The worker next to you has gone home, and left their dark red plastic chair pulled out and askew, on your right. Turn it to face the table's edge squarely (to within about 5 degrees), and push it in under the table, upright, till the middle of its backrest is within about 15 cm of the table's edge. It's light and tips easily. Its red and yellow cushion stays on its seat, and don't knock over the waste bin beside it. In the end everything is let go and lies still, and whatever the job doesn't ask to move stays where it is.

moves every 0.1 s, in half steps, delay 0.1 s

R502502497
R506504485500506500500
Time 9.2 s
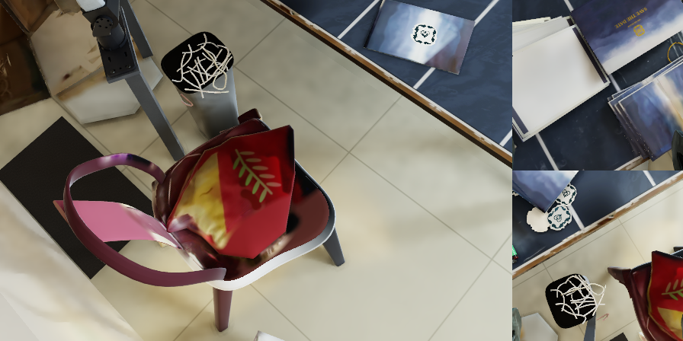C567 R460667450545588513529500404098 L416665584545588517532501405098

R514510467501514498500
R521518445502522497500
R527524426501530494500
R528524408500536491500
R526522391501542487500
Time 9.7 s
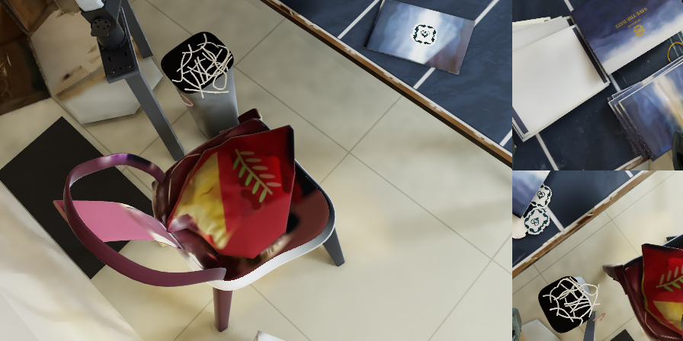C567 R463671440546589507515500401098 L416665584545588517532501405098

R518522373500546484500
R509524356498552483500
R496528347497554480500
R482532339496556479500
R462534334496558479500
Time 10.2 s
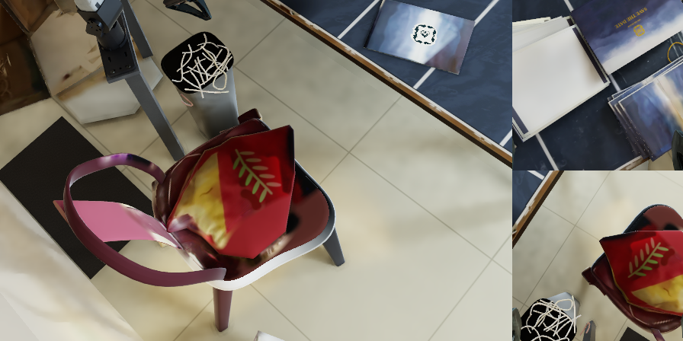C567 R461683406547587486473499404098 L416665584545588517532501405098

R446532335492560477500
R426532337489560478500
R407532347487560479500
R392530357484560480500
R379530373483558481500
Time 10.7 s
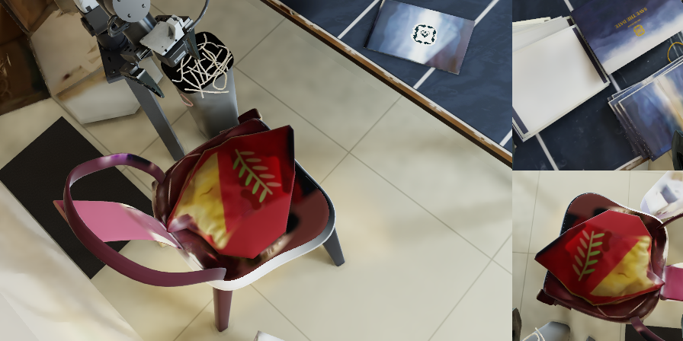C567 R443694376541584464435499424098 L416665584545588517532501405098

R370528389482556483500
R363524405481554485500
R364522424480550487500
R368518440478546490500
R377514457477542492500
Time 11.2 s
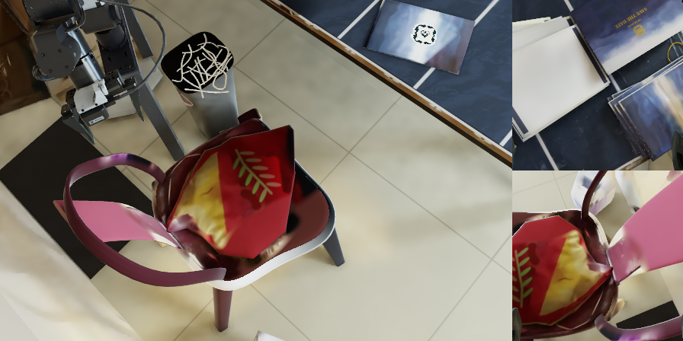C567 R411706357524580445409500460098 L416665584545588517532501405098

R390510468479536493500
R405504477481532494500
R425498483482524495500
R447494489484518496500
R468488491486510497500
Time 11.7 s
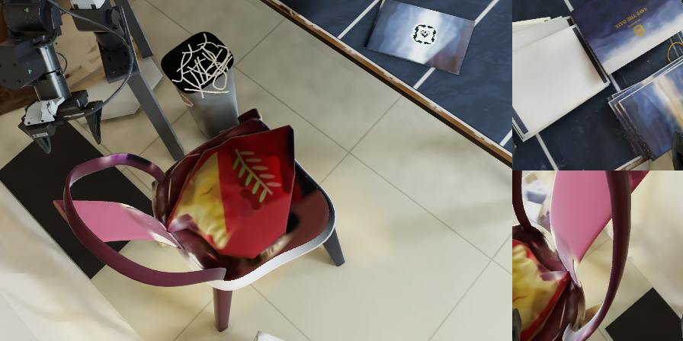C567 R386713353508576436401499487098 L416665584545588517532501405098

R489484491488502498500
R499482493490500497500
R504484493490498497500
R505486496493498496500
R504486497493498496500
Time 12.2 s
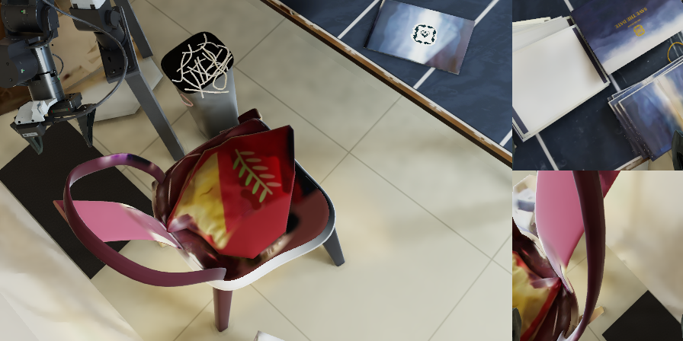C567 R384712353506575434401499489098 L416665584545588517532501405098

R504486497495498497500
R504488497
R504494497
hold
hold
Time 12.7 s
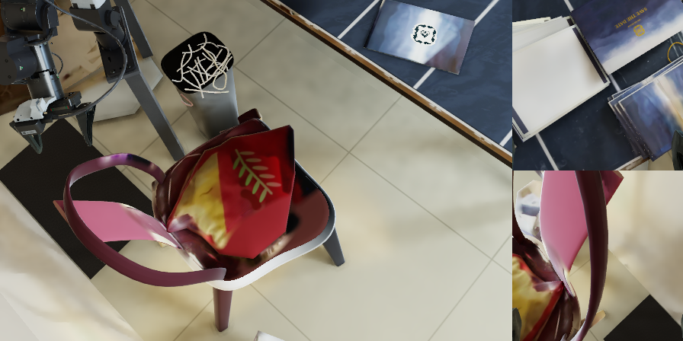C567 R385711352508573432401500489098 L416665584545588517532501405098

hold
hold
R498510483500500500495
R499522465500500500495
R501542445500500500491
R503548437500500500491
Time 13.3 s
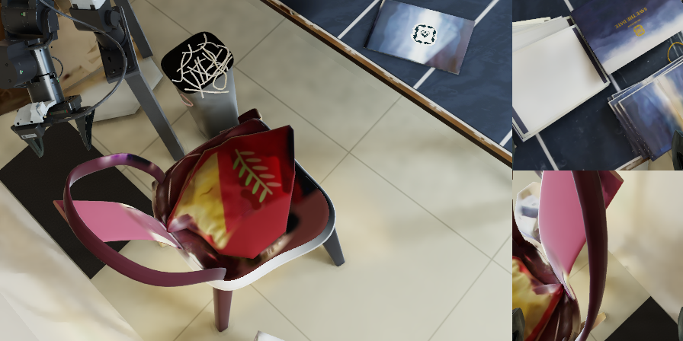C567 R384713350508573432401500489092 L416665584545588517532501405098

R501530445495500502491
R503518449492500502491
R505512450492500502491
R505518455494500503491
R505518459496500503491
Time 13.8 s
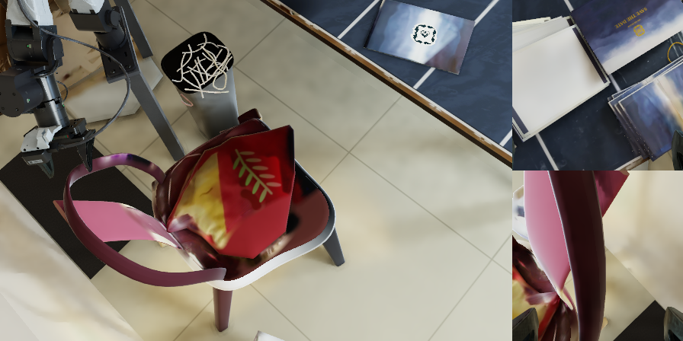C567 R385723342509574433401502489074 L416665584545588517532501405098

R501504466495500504491
R500500468495502504491
R499498469495502504491
R500504470495502504491
R499508472498502503491
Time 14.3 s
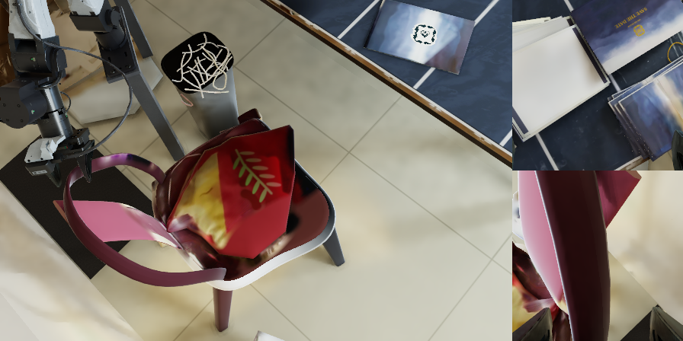C567 R385724339510573432401502488059 L416665584545588517532501405098

R499508472498502503491
R501506473498502503491
R499502477498500503491
R499498481498500503491
R498496483498500503491
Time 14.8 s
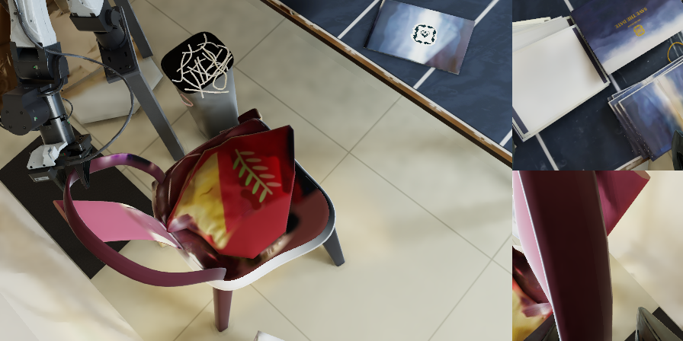C567 R386726337510573432401502488042 L416665584545588517532501405098

R497496485499502506491
R497498485499502506491
R498498487500502504491
R499500490500500504491
R498500495501500503491
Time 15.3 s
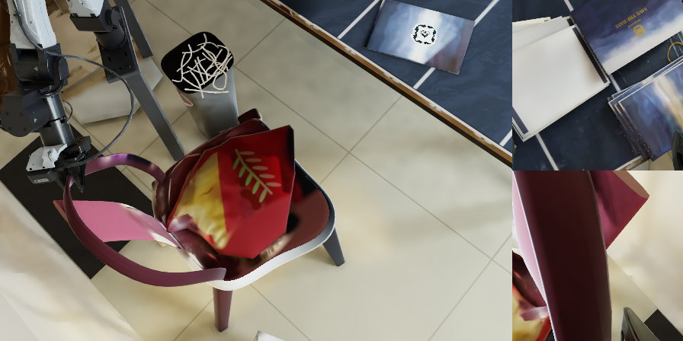C567 R386726336509572432401501488023 L416665584545588517532501405098

R497502496501500503491
R494500499499502502491
R494500499499502502492
R494500499499502502495
R496500500499502502495
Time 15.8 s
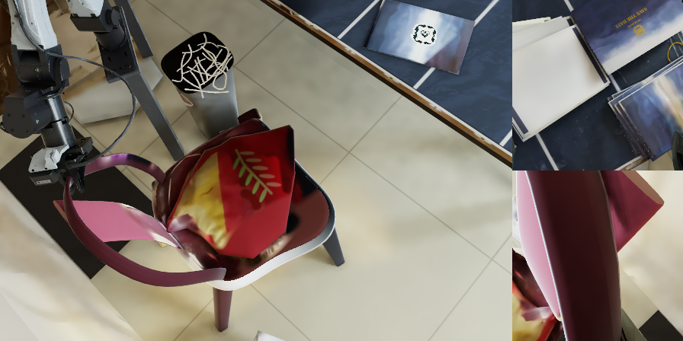C567 R387726335510573432401501487017 L416665584545588517532501405098

R520512513499502502506
R543524526
R564524538
R588524551
R618524559509490489506
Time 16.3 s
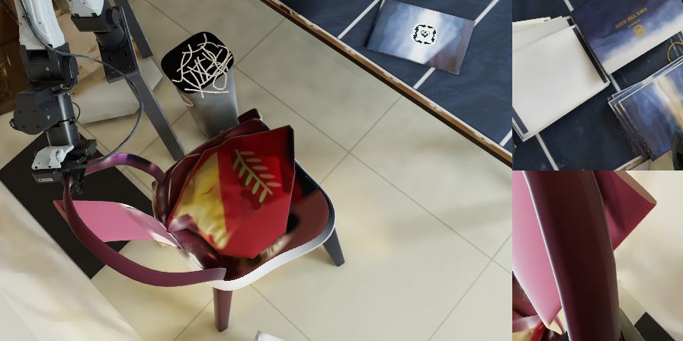C567 R386726335498569428400493496015 L416665584545588517532501405098

R645526565512480482500
R630534559517476477506
R608546558521474475500
R612554562526474473500
R631552564526474473500
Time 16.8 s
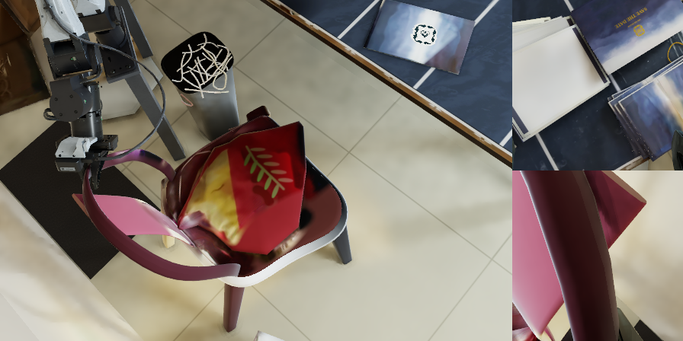C567 R396723337491565425401486500014 L416665584545588517532501405098

R629546560525472472500
R632548560525468471500
R639552559527468472500
R625550556527470472500
R642548554525466471500
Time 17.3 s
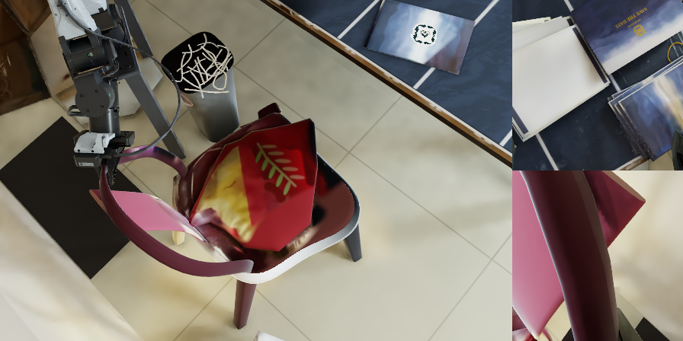C567 R406722338490564424401485501014 L416665584545588517532501405098

R641548556527466472500
R655546554526464473500
R637544554525464472500
R646544554526464473500
R641546556526464473500
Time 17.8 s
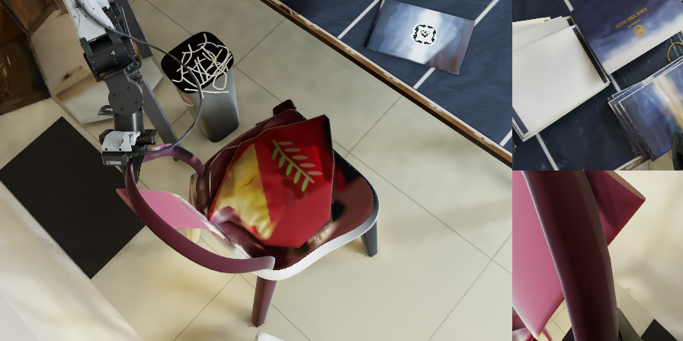C567 R417723339492564424401486498014 L416665584545588517532501405098

R656542553525462475500
R640538553524462474500
R650536556524462474500
R646538558525462475500
R632534555525464475500
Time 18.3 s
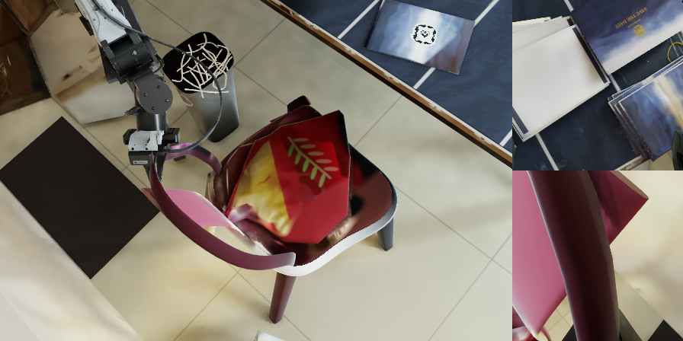C567 R428724339494565424401485495014 L416665584545588517532501405098

R643532557524462474500
R654532561524460474500
R640530557523462476500
R646530558524460474500
R654532565525460475500
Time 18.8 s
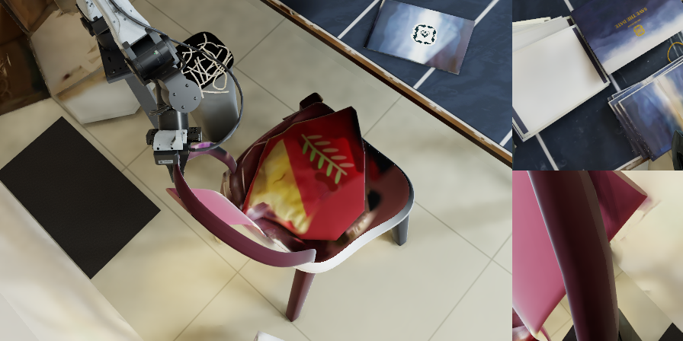C567 R440725340497565424401485491014 L416665584545588517532501405098

R635532562524462477500
R652530569525460475500
R631530569525462475500
R636530569524462477500
R649530574524460477500
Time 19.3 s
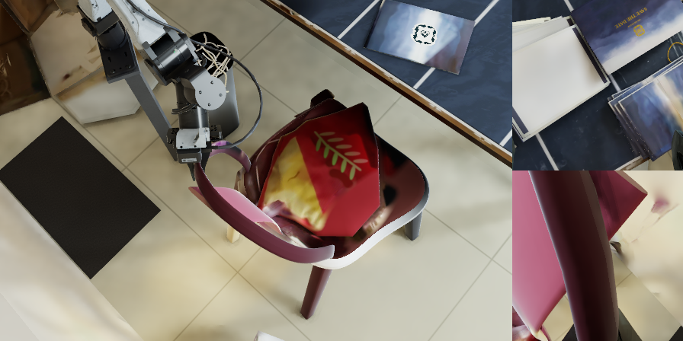C567 R449725340498565424402485489014 L416665584545588517532501405098

R636530571524462477500
R625530572525462475500
R633532578525462475500
R638532577526462478500
R633528574524462477500
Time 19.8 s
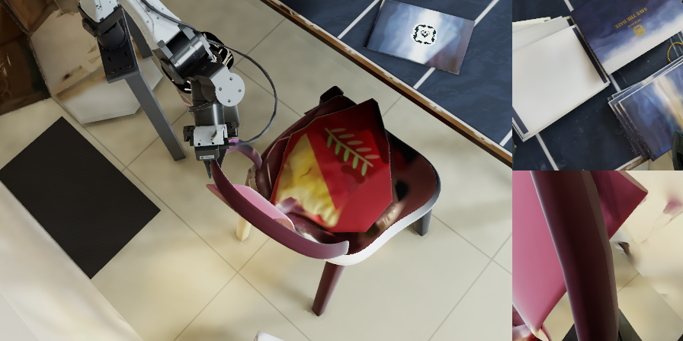C567 R458725341499565424402485488013 L416665584545588517532501405098

R648526583524460477500
R630530584524462477500
R644530587526460478500
R629532585526462478500
R617530581526462478500
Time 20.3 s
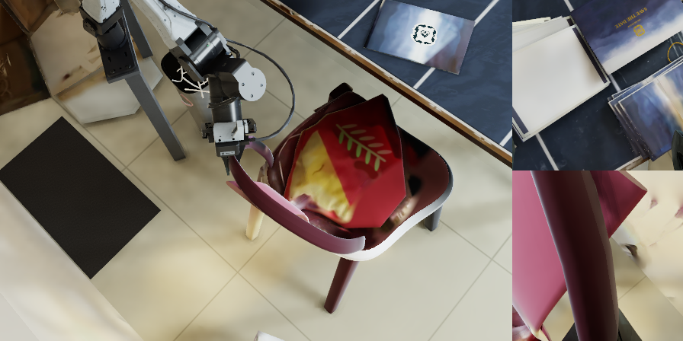C567 R466725343502565424402485485014 L416665584545588517532501405098

R617532586526462478500
R631532594526462478500
R627530589525462480500
R621530588526462478500
R624534594528462479500
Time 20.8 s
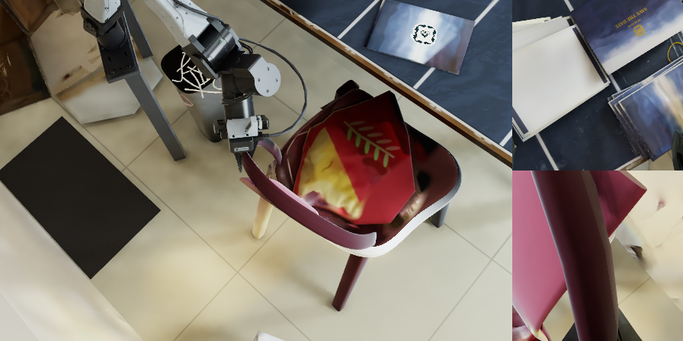C567 R473725345503564424402486484014 L416665584545588517532501405098

R612534590528464479500
R622532593527464481500
R613534593527464481500
R611534592527464481500
R612536595527464481500
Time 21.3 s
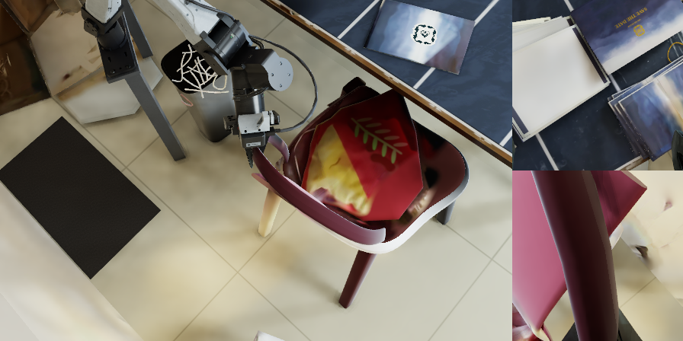C567 R477725346504564424402486483014 L416665584545588517532501405098

R607536592527464481500
R610536594527464481500
R604536592528464479500
R608536594527464481500
R607536596528464479500
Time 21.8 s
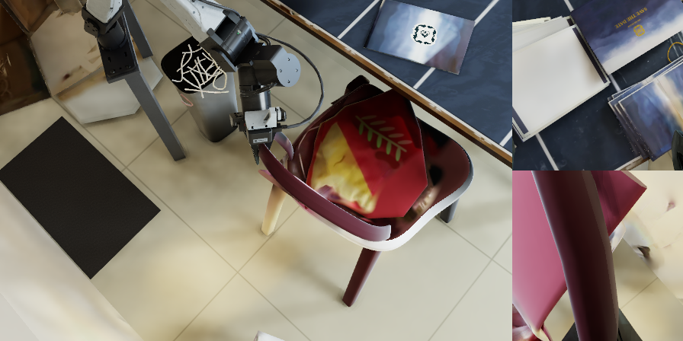C567 R480724348504564423402486483014 L416665584545588517532501405098

R606536593527464481500
R605538595527464481500
R606538593527464481500
R605536595529464482500
R607536596529464482500
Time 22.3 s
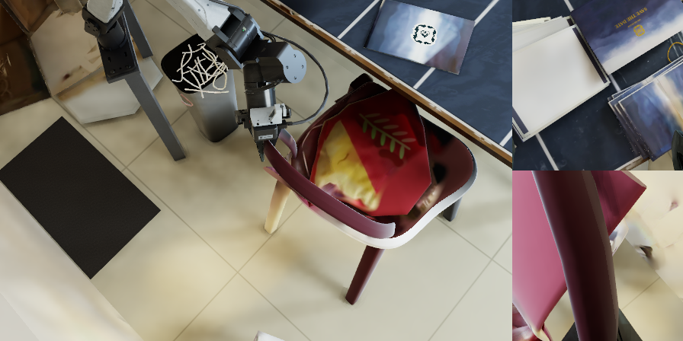C567 R483724349504564423402486483014 L416665584545588517532501405098

R603538594529464482500
R599538594527464481500
R595540592527464481500
R594540591527464481500
R593540588527464481500
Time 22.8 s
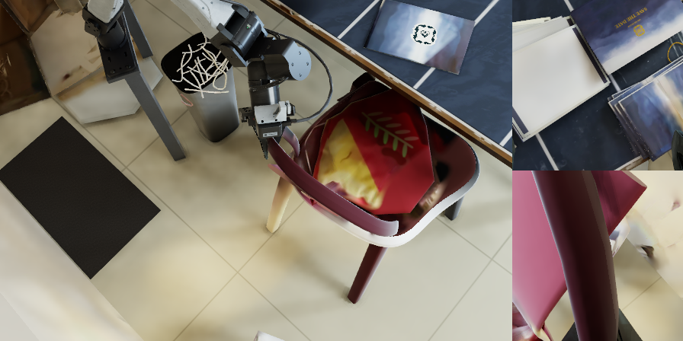C567 R485724350504564423402486483014 L416665584545588517532501405098

R593538588527464481500
R593538588527464481500
R593538588527464481500
R593538588527464481500
R593538588527464481500
R596538590527462481500
R601538593526462482500
R613538604527460481500
R613538604527460481500
R608538602527460481500
R601542598529460482500
R609542604527460481500
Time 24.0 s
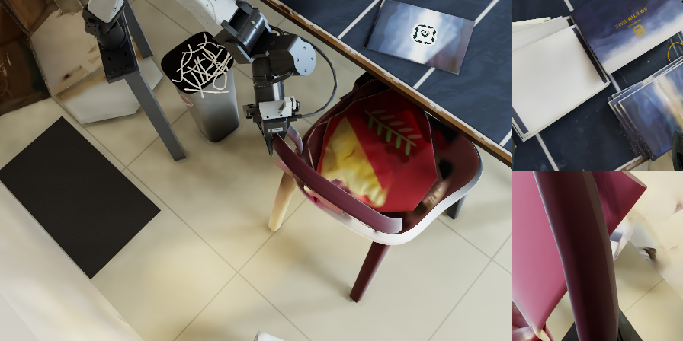C567 R487723352505563423403486482014 L416665584545588517532501405098

R608542602527460481500
R607542601529460482500
R602544600529460482500
R597546597530460483500
R616544613530458480500
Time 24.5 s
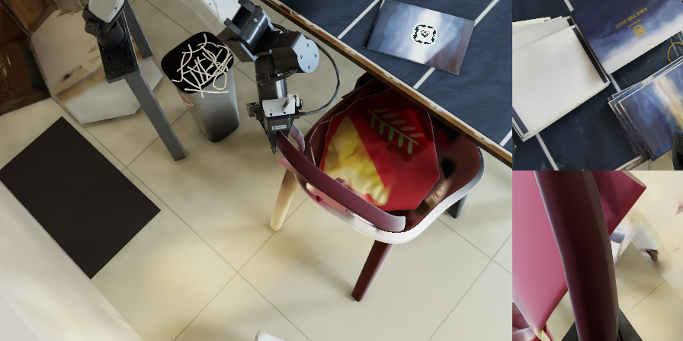C567 R489723352506562422403486482014 L416665584545588517532501405098

R617544611530458480500
R615544610530460480500
R605548607530460480500
R597548602531460481500
R614546616530458480500
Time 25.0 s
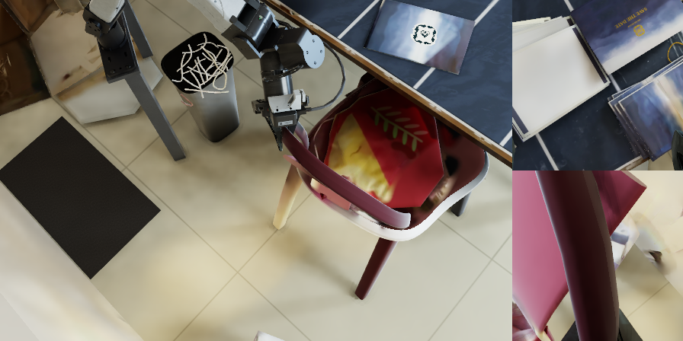C567 R492723354507562422403487481014 L416665584545588517532501405098

R612544615530458480500
R611544612530458480500
R606546610531458481500
R599548606533460482500
R596546604533460482500
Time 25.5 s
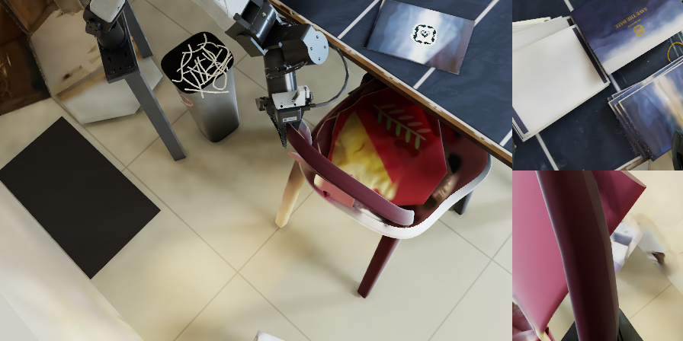C567 R494723355508561421403488481014 L416665584545588517532501405098

R594546603533460482500
R594544603533460482500
R594544603533460482500
R594544603531460481500
R594544603532460484500
R594544603531460481500
R594544603533460482500
R594544603533460482500
R500500500500500500500
hold
R504502505
R516496513502494497500
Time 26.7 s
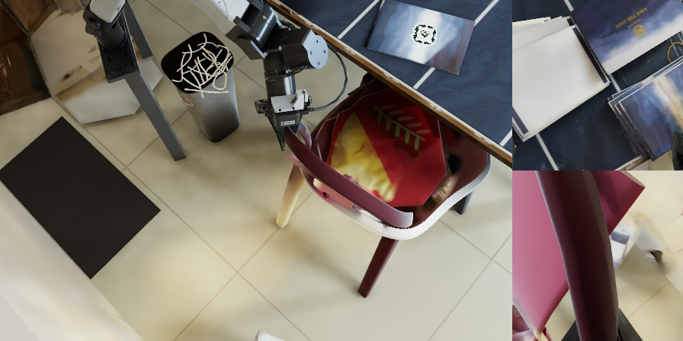C567 R491725353504562421402486484014 L416665584545588517532501405098

R526488524501490494500
R531484526499490493500
R531484526499490493500
R552492547506482490500
R573498566511474485500
R594504587514468483500
R612508603518464480500
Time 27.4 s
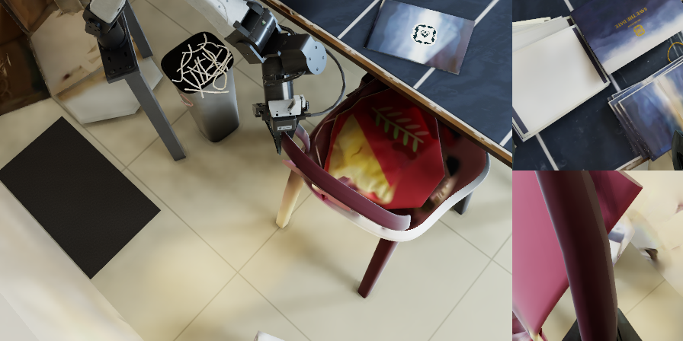C567 R491725353504561421402486484014 L416665584545588517532501405098

R607512601520464481500
R605520600522464480500
R613532609527462481500
R604538601529464482500
R620542617531462478500
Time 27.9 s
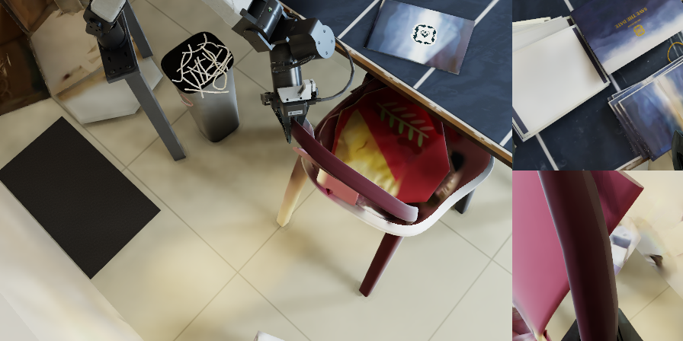C567 R497721358507559419403486481014 L416665584545588517532501405098

R611548612532462479500
R602552605532464479500
R591556599534466480500
R594560603534464480500
R592560602534466480500
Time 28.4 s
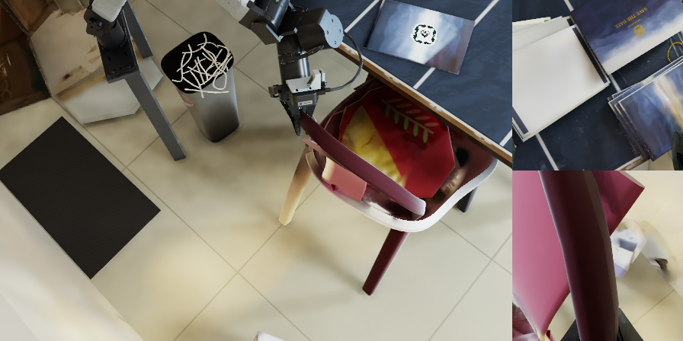C567 R501719360509558419403486479015 L416665584545588517532501405098

R593560600534466480500
R591560599534466480500
R590562598534466480500
R609562616535462478500
R609562616535462478500
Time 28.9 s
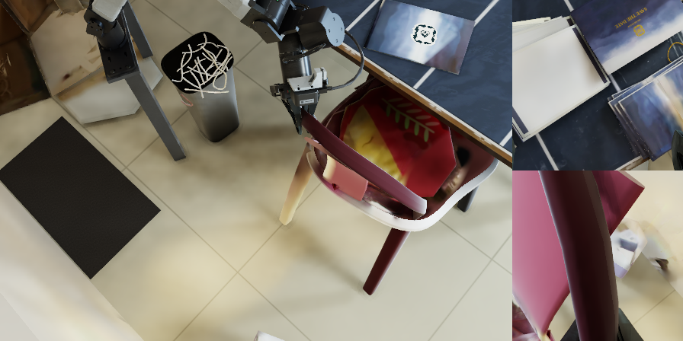C567 R502719361509557419403486479015 L416665584545588517532501405098

R608562615535462478500
R597566609537464479500
R588568604537464479500
R586568601538464480500
R586568601538464480500
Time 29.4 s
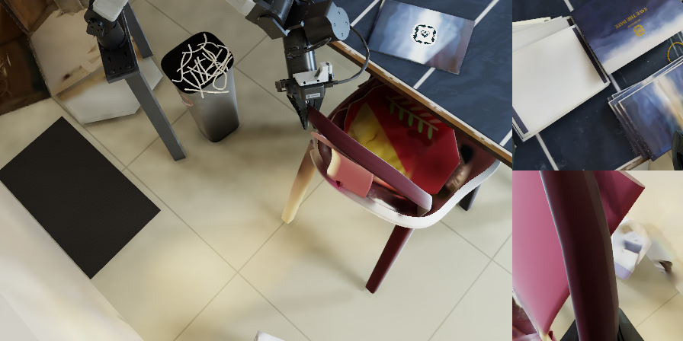C567 R504718363511557418403487478015 L416665584545588517532501405098

R586568601538464480500
R586568601538464480500
R586568601538464480500
R586568601538464480500
R586568601538464480500
R586568601538464480500
R586568601538464480500
R500500500500500500500
hold
R504502505
R509502509
R515498515502494497500
R516496516502494497500
R518496517502494497500
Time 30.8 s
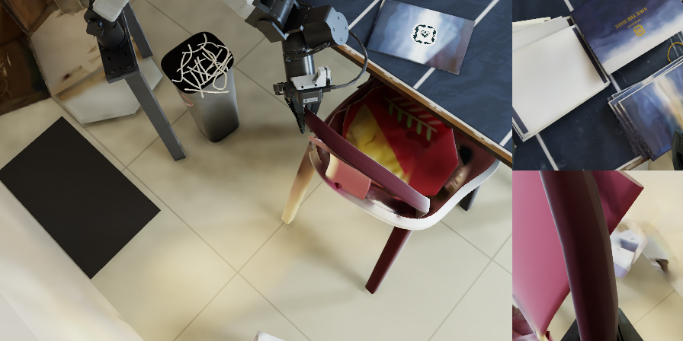C567 R503719361509557418403486480015 L416665584545588517532501405098

R517510519505490496500
R516526520509486496500
R516548525514480496500
R516568532520474497500
R526580544524468498500
R539588561531460497500
R557578578532456495500
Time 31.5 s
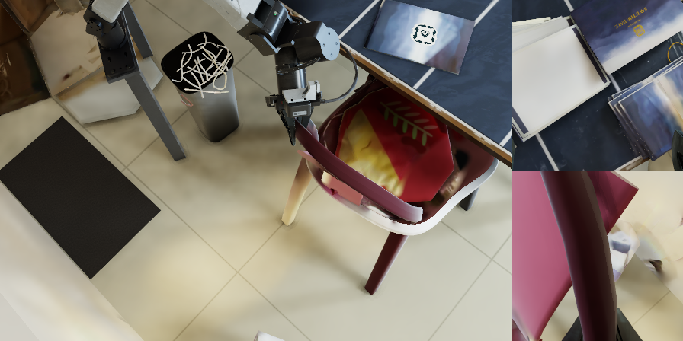C567 R497724356506555417402486484014 L416665584545588517532501405098

R572570593535452494500
R585564607536450493500
R583562606535450494500
R579564606537452495500
R586564612538450494500
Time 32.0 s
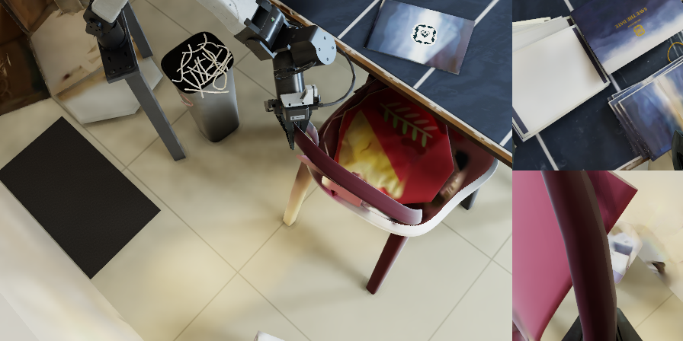C567 R498725355508555417402487483014 L416665584545588517532501405098

R583564610537452495500
R581564609537452495500
R579564608536454497500
R576564606536454497500
R584564613537452495500
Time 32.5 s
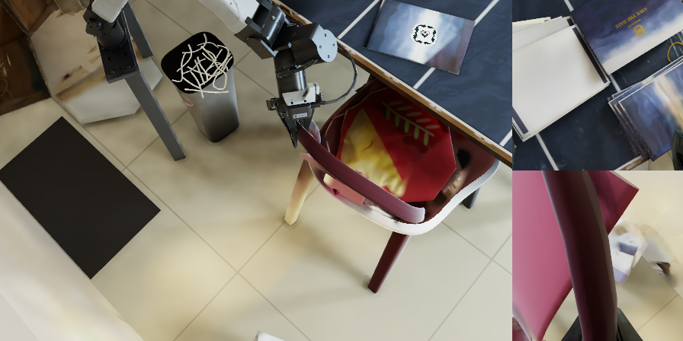C567 R499725356510555417402489481014 L416665584545588517532501405098

R582564612537452495500
R580564611536454497500
R578564610538454498500
R577564609538454498500
R584562616538452498500
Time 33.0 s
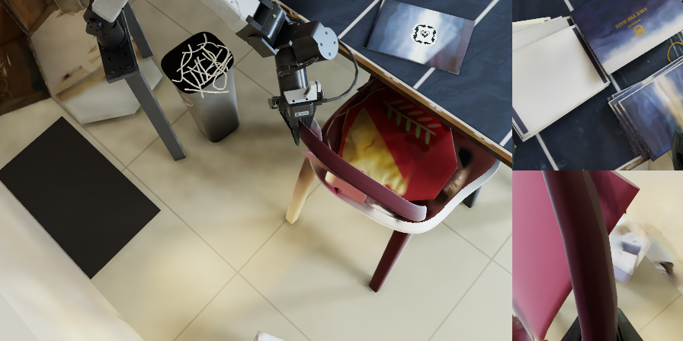C567 R500724357511555417403490480015 L416665584545588517532501405098

R584564613538452498500
R582564612538454498500
R578566607538454498500
R574568605538454498500
R580568611538454498500
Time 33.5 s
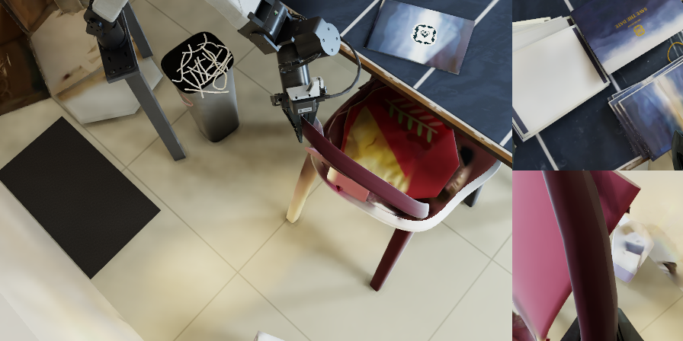C567 R502724359512555418403490479015 L416665584545588517532501405098

R580568611538454498500
R580568611538454498500
R577570609538454498500
R576572606538456498500
R574572605538456498500
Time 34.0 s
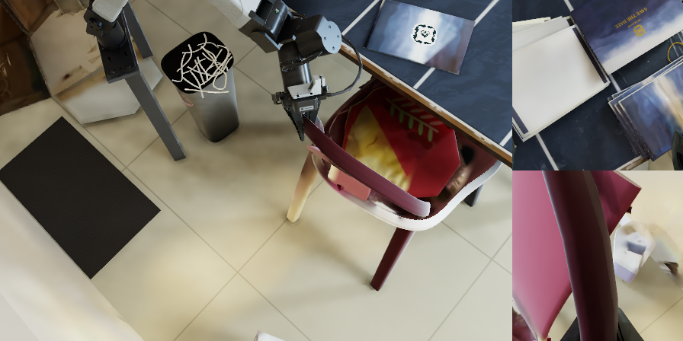C567 R503723359513555418403491478015 L416665584545588517532501405098

R574572605538456498500
R572572604538456498500
R572572604538456498500
R572572604538456498500
R572572604538456498500
R574572605538456498500
R572572604538456498500
R572572604538456498500
R500500500500500500500
hold
R504502505
R507502508
R510500510
R514498512
